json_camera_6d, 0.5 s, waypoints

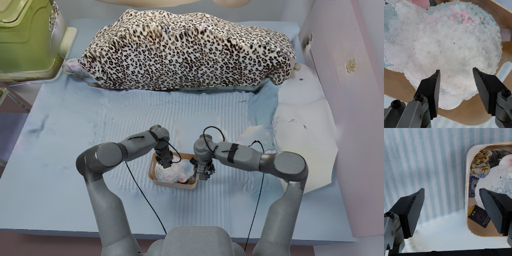R 64 244 1252, 2 50 87, -99 -10 8, 64. L -144 202 1321, 2 51 86, -93 34 -17, 37. Camera 1413, 0 -48 -88
{"right": {"position": [0.064, 0.244, 1.252], "rotation": [-0.125, 0.862, -0.491, -0.992, -0.100, 0.076], "gripper": 0.064}, "left": {"position": [-0.144, 0.202, 1.321], "rotation": [0.379, 0.794, -0.476, -0.925, 0.337, -0.175], "gripper": 0.037}}

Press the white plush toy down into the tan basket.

{"right": {"position": [0.065, 0.244, 1.252], "rotation": [-0.124, 0.862, -0.492, -0.992, -0.100, 0.075], "gripper": 0.065}, "left": {"position": [-0.230, 0.201, 1.284], "rotation": [0.383, 0.792, -0.476, -0.924, 0.339, -0.178], "gripper": 0.061}}
